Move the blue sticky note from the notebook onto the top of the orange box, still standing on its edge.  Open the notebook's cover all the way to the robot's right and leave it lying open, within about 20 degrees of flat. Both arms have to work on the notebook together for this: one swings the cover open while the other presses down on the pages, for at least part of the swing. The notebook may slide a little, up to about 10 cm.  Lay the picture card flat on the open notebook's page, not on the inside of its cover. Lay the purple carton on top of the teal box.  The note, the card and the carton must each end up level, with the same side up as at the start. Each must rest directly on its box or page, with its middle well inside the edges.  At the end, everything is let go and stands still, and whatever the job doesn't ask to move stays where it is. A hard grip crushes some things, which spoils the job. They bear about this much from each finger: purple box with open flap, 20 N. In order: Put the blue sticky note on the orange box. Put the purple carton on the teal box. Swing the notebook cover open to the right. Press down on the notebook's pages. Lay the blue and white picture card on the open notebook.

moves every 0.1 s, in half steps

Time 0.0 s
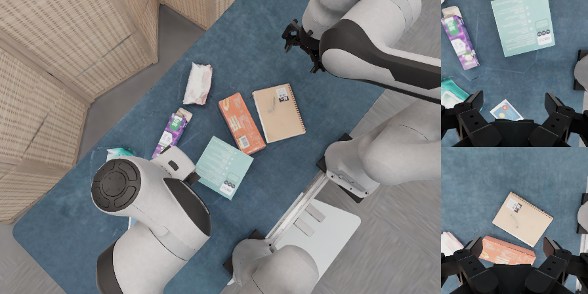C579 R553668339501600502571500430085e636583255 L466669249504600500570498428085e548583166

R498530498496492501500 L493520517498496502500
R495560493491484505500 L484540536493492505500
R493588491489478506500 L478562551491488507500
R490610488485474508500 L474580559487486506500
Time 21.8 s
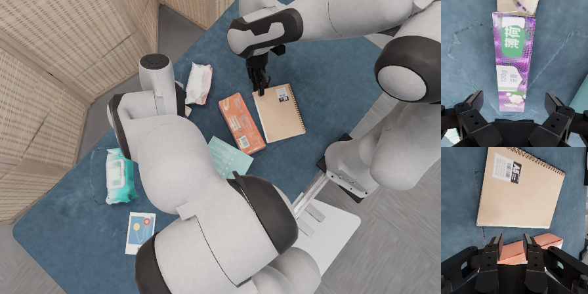C579 R532721341515585449537447424030e579587304 L448721301488595472591500460085e496591230

R524528552495534479500 L498502502
R519532546496526485500
R516534539496518489500
R510524526497510493500
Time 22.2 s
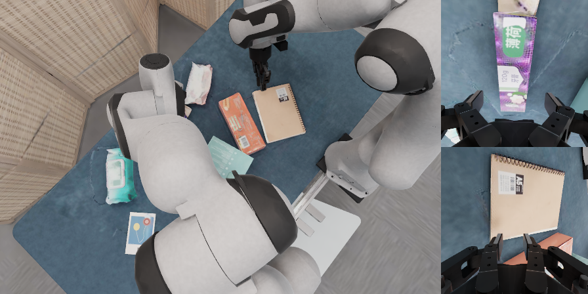C579 R535726347515583446523444421030e575591309 L447721301487595472591500459085e496592231

R507522521497506495500
R505520517
R505518517
R508518515
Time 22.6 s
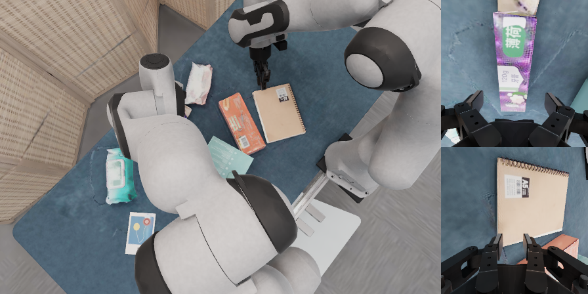C579 R536729349516582445521443421030e572593311 L447721301487595472591500459085e495592231

R508516515
R507516517
R505516517
R505516517
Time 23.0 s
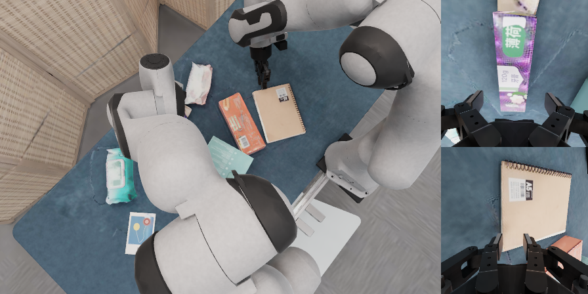C579 R537731351516582445519442421030e571595313 L447721301487595472591500459085e495592231

R504512513
R502510511
R501506508
R501504508
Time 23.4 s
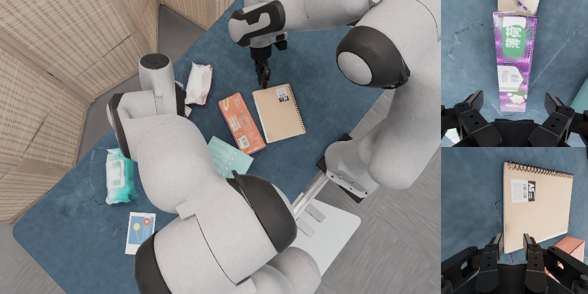C579 R537732351517582445519442421030e571595314 L447721301487595472591500459085e495592231

R501502506
R501502506
R501502506
R501502504
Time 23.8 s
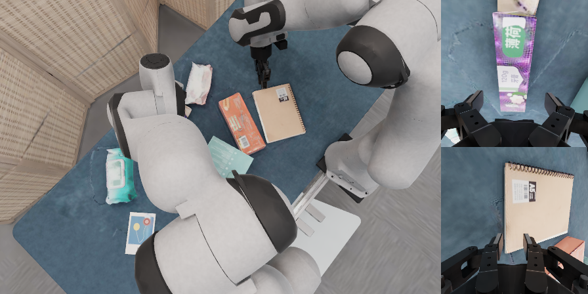C579 R537732352516582445519442421030e571595314 L447721301487595472591500459085e495592231

R499502504
R500504502
R500504502
R500504502
R500504502
R500502502
R500502502
hold
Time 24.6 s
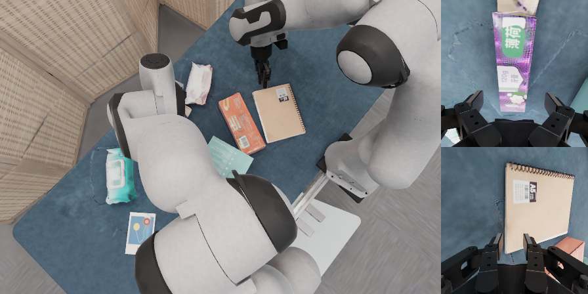C579 R538732352516582444520442421030e571595314 L447721301487595472591500459085e495592231

hold
hold
hold
hold
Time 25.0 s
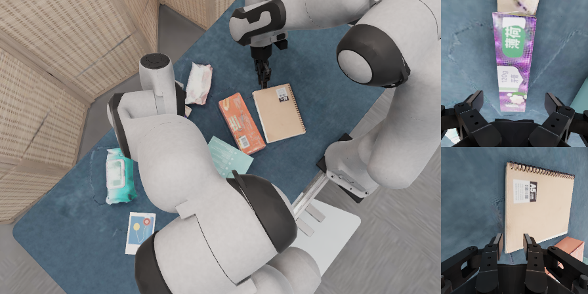C579 R537732352516581444520442421030e571596314 L447721301487595472591500459085e495592231

hold
hold
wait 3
L498524502
L497544506
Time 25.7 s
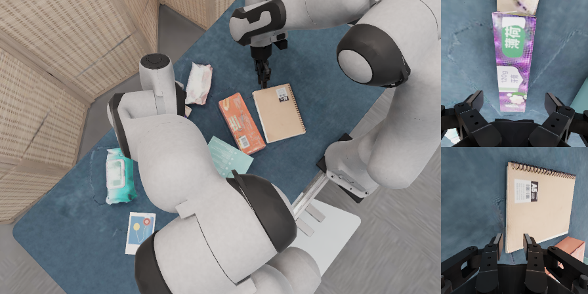C579 R537732352515582444521442421030e571596314 L448722301488595472591500459085e495592231

L497544506
L497552508
L494552509
L493546507
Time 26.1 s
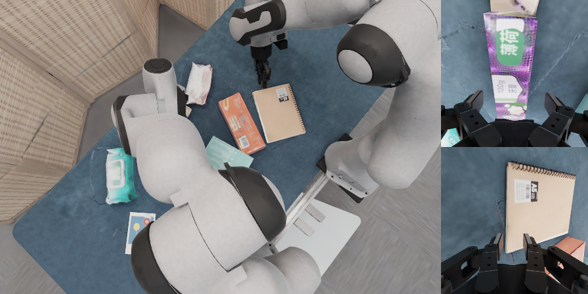C579 R537732352515582444521442421030e571596314 L448729301488595471591498458085e493595234

L493534507
L491528507
L493522507
L493520507
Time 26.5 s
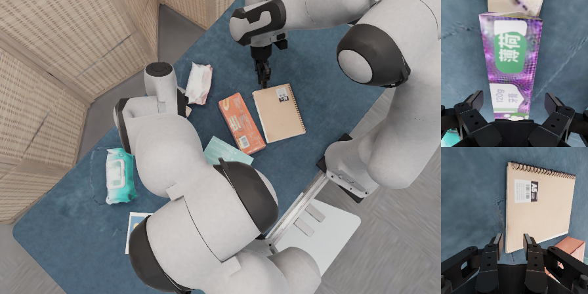C579 R537732352515582444521442421030e571596314 L448733301489595471591498458085e491597236

L493522505
L493522505
L493524505
L493520505
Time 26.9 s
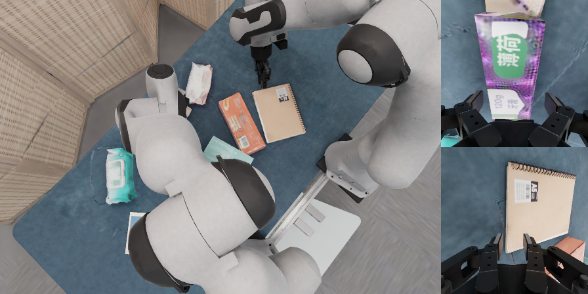C579 R537732352515582444521442421030e571596314 L448736301489595471591498458085e490599237

L493514505
L493508505
L493504507
L493502507
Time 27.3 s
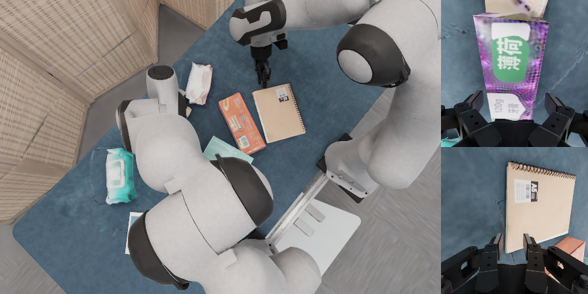C579 R537732352515582444521442421030e571596314 L448737302488595471591498458085e490599238

L493502505
L495502503
L496502501
hold
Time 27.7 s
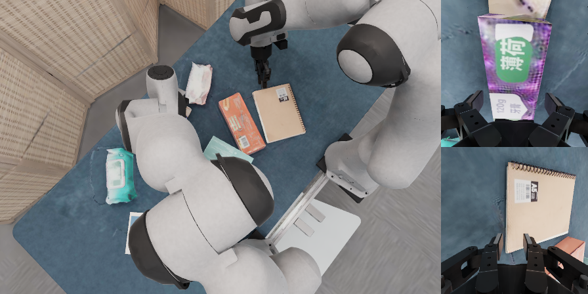C579 R537732352515582444521442421030e571596314 L447737302488595472591499459085e490599238

hold
hold
L500502500500500502476
L500502500500500502476
L500502500500500500476
